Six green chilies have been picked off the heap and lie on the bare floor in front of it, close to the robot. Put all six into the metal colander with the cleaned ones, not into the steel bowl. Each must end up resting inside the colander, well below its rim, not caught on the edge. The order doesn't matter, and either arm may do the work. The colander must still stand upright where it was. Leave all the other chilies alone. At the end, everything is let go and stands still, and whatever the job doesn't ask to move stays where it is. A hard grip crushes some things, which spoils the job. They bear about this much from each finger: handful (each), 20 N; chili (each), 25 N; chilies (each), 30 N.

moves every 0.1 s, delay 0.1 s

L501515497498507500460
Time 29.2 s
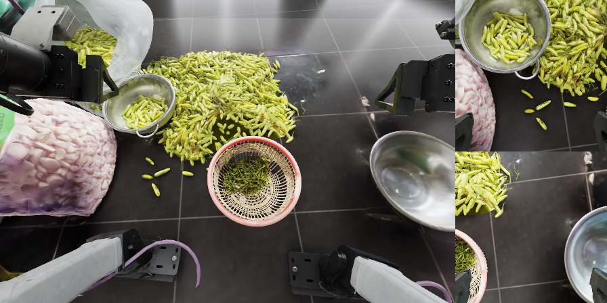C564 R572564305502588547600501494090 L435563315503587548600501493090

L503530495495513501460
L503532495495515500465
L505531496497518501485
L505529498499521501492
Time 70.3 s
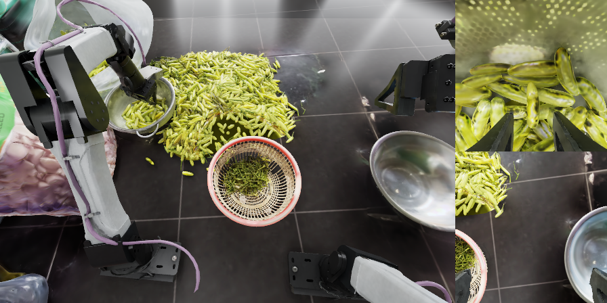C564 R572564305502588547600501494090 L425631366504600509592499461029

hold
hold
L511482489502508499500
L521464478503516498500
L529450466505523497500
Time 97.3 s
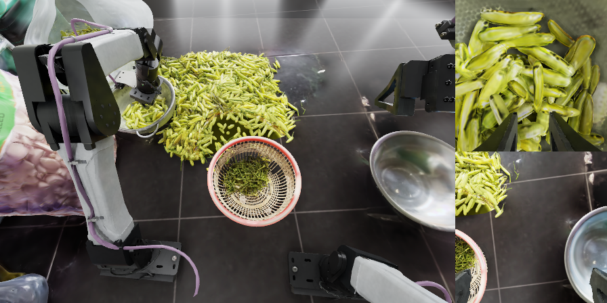C564 R572564305502588547600501494090 L427624359464593506522502598023

L546458463502496476500
L541472460500496478500
L540484458498497478500
L540487459499497478500
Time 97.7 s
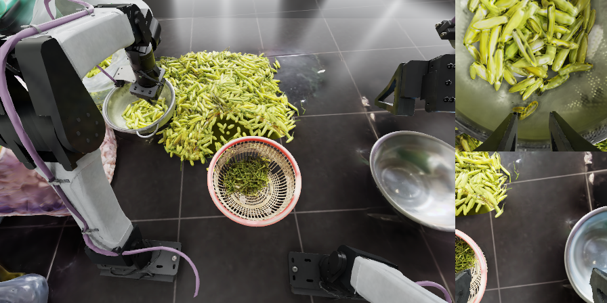C564 R572564305502588547600501494090 L439614349482598507518496598023

L540485460501497478500
L539485461503497478500
L539487463504498478500
L539491465505498478500
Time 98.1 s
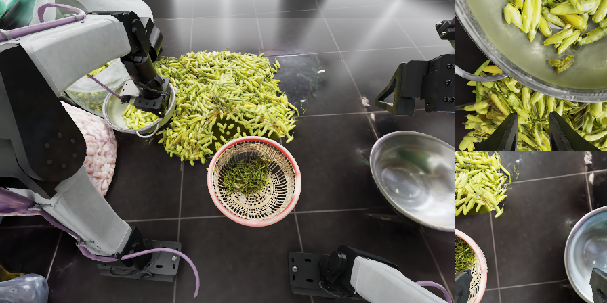C564 R572564305502588547600501494090 L449613335498600504516496599023

L537496466505498478500
L537499466506498477500
L536500467506498477500
L536502469507498477500
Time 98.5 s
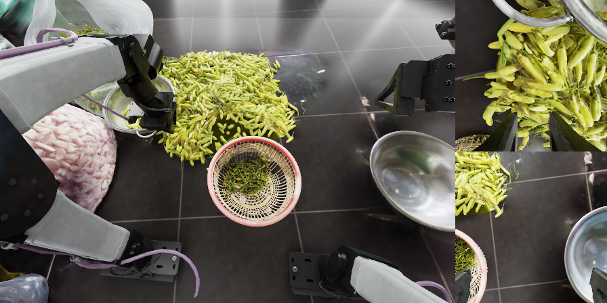C564 R572564305502588547600501494090 L457615322514599505513494599023

L535504471507499478500
L535507471507499478500
L534511474507499478500
L534513476507498479500
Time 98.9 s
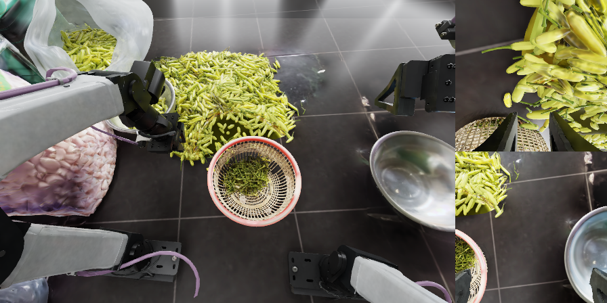C564 R572564305502588547600501494090 L465621310529595506510490599023

L532513481507498480500
L527506489507499483500
L524504496507498486500
L522504500507498488500
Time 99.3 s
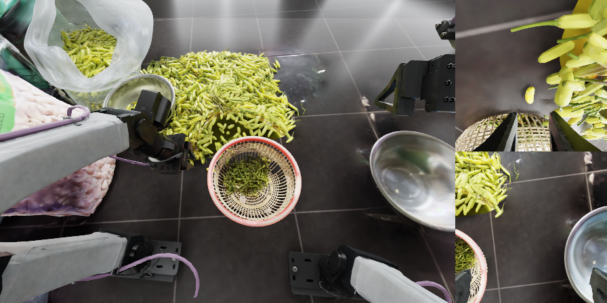C564 R572564305502588547600501494090 L470628303539592508507488599023

L520506498506499489500
L517505498505499490500
L515502499505499491500
L514501500505499491500
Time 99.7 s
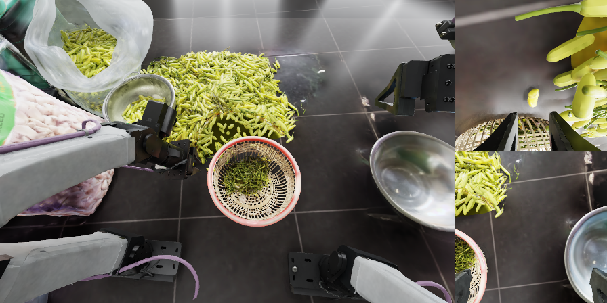C564 R572564305502588547600501494090 L474632302542590511505485599023

L514501498504499492500
L513501498503500492500
L513501497503500492500
L511502497502500492500
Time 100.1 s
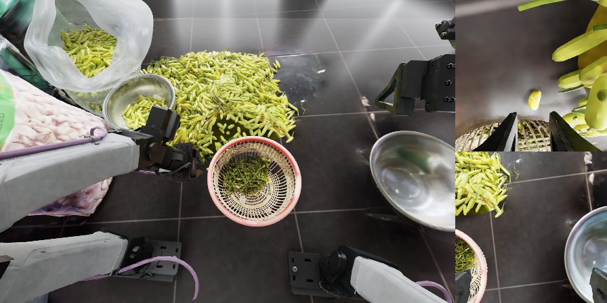C564 R572564305502588547600501494090 L476633302544589514504483598023

L510501496501500493500
L509499497501501494500
L508497497501501494500
L507497497501501494500
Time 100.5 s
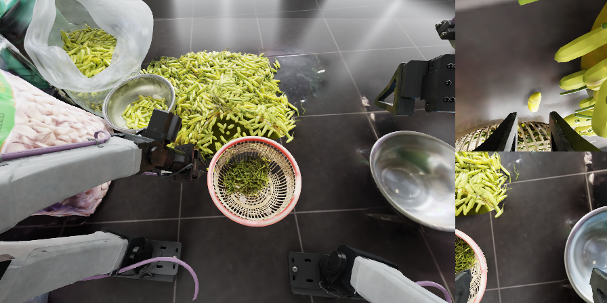C564 R572564305502588547600501494090 L476634302545588515503482598023

L506497496500501494500
L506498495500501495500
L505497496500501495500
L504497498501500497500
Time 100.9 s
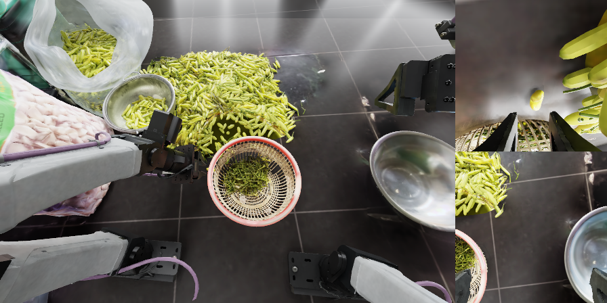C564 R572564305502588547600501494090 L477635300547587514503483598023

L503496501
L502496502
L501497502
hold
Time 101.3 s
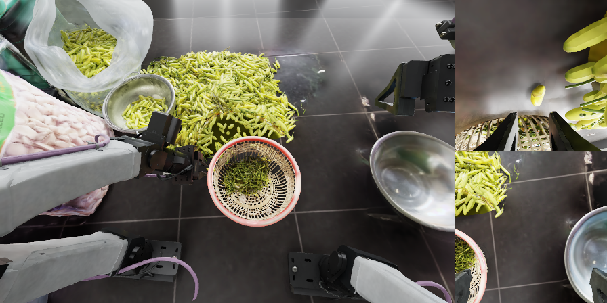C564 R572564305502588547600501494090 L478634301549586515502481598023

hold
hold
L502505501
L505509502
L506512502
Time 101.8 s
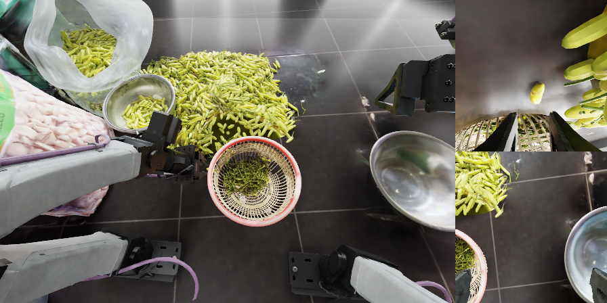C564 R572564305502588547600501494090 L479634301550585516503480598023

L504515501
L500512501
L500511502
L501511502
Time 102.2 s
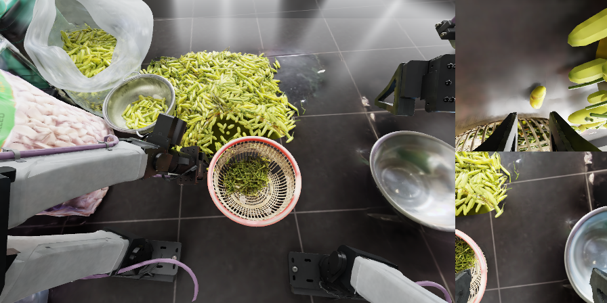C564 R572564305502588547600501494090 L481636301551585516503480598023

L501514501
L500515501
L499512501
L498509501
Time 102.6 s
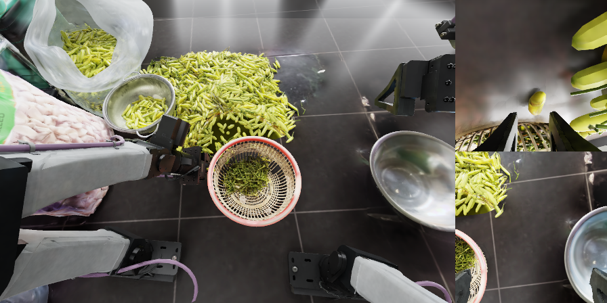C564 R572564305502588547600501494090 L482638302551585515503481598023

L497507500
L496507499
L496507499
L496507499
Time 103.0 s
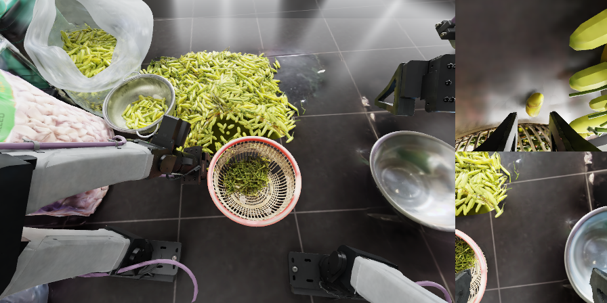C564 R572564305502588547600501494090 L482638302551585516503480598023

L496507498
L497505499
L498502499
hold
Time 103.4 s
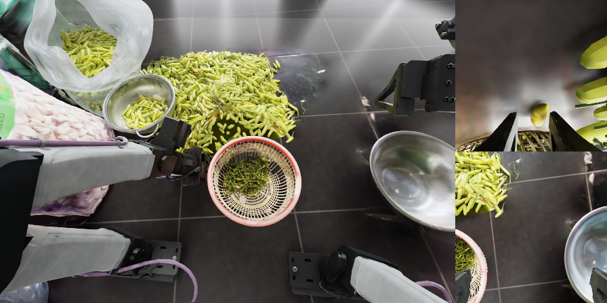C564 R572564305502588547600501494090 L482640301549586515503481598023

hold
L500500500500500500486
L500500501500500500486
L500500500500500500492
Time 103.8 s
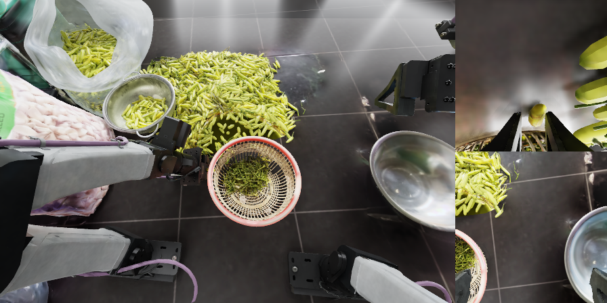C564 R572564305502588547600501494090 L482640302549586515503481598010

hold
hold
hold
L495493500499502501500
L490487500499504503500
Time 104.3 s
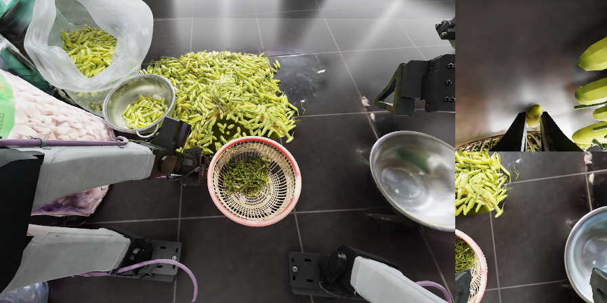C564 R572564305502588547600501494090 L481640301549586515503481598010

L479470503499508506500
L469456507499511509500
L476462507501510507500
L486478498499509505500
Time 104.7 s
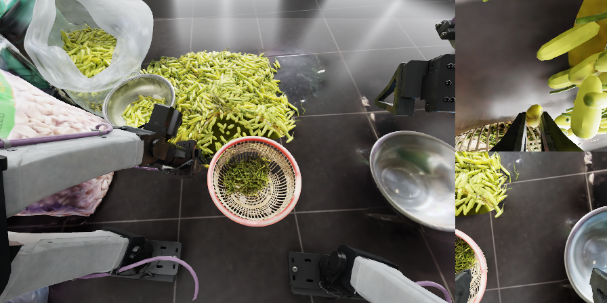C564 R572564305502588547600501494090 L475629307545588515508480598010

L493496486496507504500
L494499487496504503500
L497497495499503501500
L498496498
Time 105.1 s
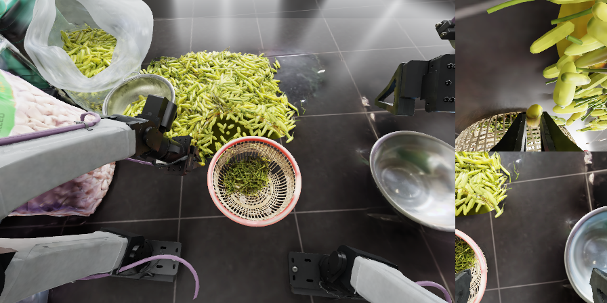C564 R572564305502588547600501494090 L474629303543590509514484598010

L498496501
L499495503
L500495504
L502495504
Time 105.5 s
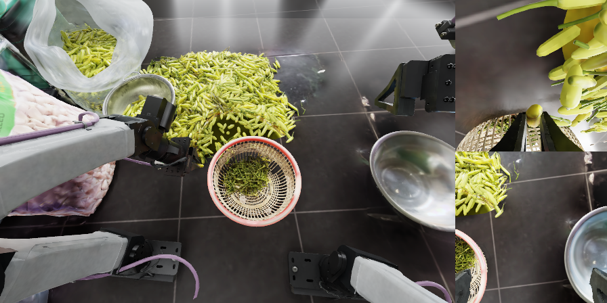C564 R572564305502588547600501494090 L473629303542590508515484598010

L502496503
L501498502
hold
hold
